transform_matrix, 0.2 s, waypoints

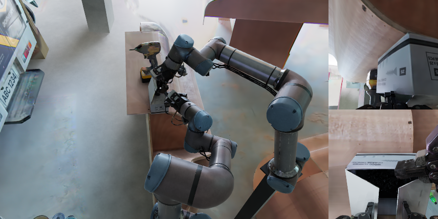R 605 107 368, 19 36 -91, -89 46 0, 42. L 559 64 352, 94 -11 -34, 11 99 -1, 0. Camera -133 596 1272, 52 -38 -77, -58 -82 1
right matrix: -0.422 -0.887 0.189 0.605 -0.808 0.462 0.365 0.107 -0.411 0.001 -0.912 0.368; gripper: 0.042
left matrix: -0.334 0.113 0.936 0.559 0.031 0.994 -0.109 0.064 -0.942 -0.007 -0.335 0.352; gripper: 0.000

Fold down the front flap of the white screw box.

right matrix: -0.423 -0.887 0.188 0.607 -0.809 0.462 0.364 0.111 -0.409 0.002 -0.912 0.353
left matrix: -0.339 0.112 0.934 0.559 0.037 0.994 -0.105 0.066 -0.940 -0.001 -0.341 0.349
